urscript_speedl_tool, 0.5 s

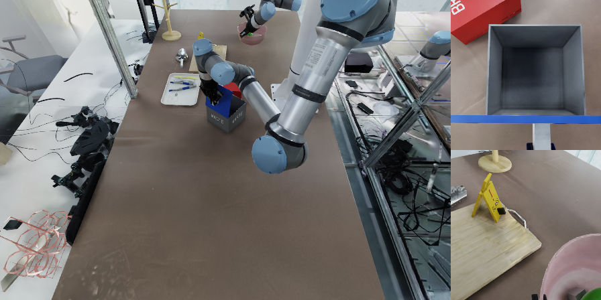R 106 816 1520, -41 74 54, 68 -14 72, 5. L -61 797 867, 9 99 11, 77 0 -63, 15. Camera 1005, 0 81 58, 100 0 0

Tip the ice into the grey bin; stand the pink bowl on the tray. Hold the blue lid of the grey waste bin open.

speedl(in_tool([0.000, 0.000, 0.000, 0.00, 0.00, 0.00]), a=5) # right
rq_move(255) # right
speedl(in_tool([-0.021, 0.001, 0.003, 0.00, 0.23, 0.00]), a=5) # left
rq_move(255) # left
